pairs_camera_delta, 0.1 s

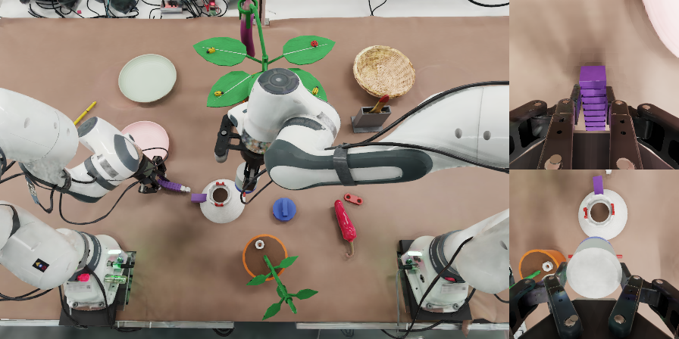R -14 14 838, -15 47 87, 13 -87 49, 65. L -310 49 1075, 30 45 84, 26 -89 38, 24. Camera 1053, -1 -35 -94

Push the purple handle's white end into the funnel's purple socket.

R: position x=-47 y=+12 z=+39 rotation rx=+2.9 ry=+1.6 rz=-4.3 grip=-40 | L: position x=+8 y=-6 z=-11 rotation rx=+1.5 ry=+2.0 rz=-0.2 grip=-24
